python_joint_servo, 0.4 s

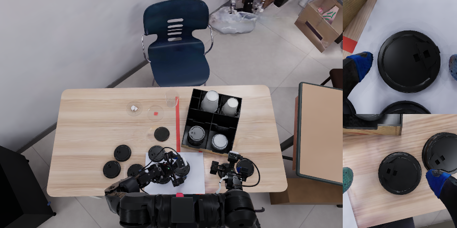R joints -27 24 -2 107 25 -22 -45, 206 -225 82, 48 -11 -87, -22 -98 0, 94. L joints -17 -29 68 76 -21 -14 16, 213 -7 30, 24 -61 -75, -93 -35 -2, 93. Camera -20 46 1293, 38 0 -92, -1 -100 0
right.servo_j([-0.469, 0.420, -0.034, 1.862, 0.444, -0.389, -0.792])
right.gripper.move(0.094)
left.servo_j([-0.304, -0.506, 1.193, 1.334, -0.359, -0.236, 0.275])
left.gripper.move(0.093)

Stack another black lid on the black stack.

left.servo_j([-0.281, -0.476, 1.169, 1.286, -0.333, -0.244, 0.252])
left.gripper.move(0.062)
